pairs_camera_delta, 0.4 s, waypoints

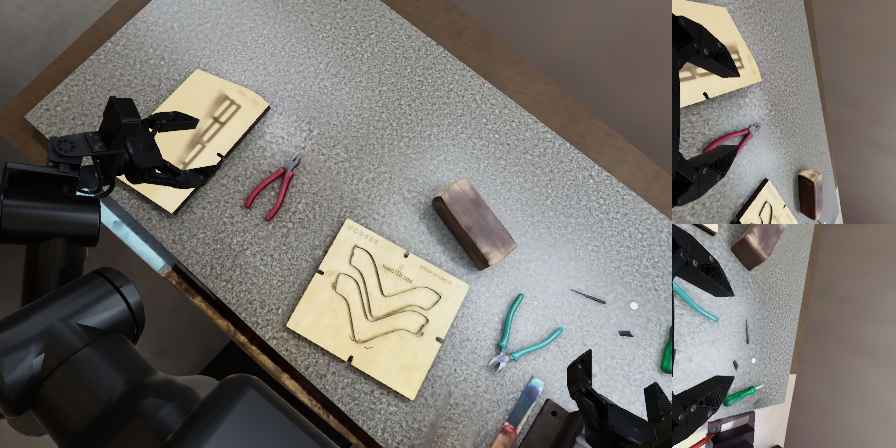R 462 227 744, 39 -56 73, 88 45 -13, 103. L -230 -145 838, 70 -23 68, 46 87 -19, 93. Camera 930, 0 -22 -98

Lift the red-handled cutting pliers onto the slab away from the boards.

L: position x=+57 y=+50 z=+58 rotation rx=-7.8 ry=-12.9 rz=-11.4 grip=-56
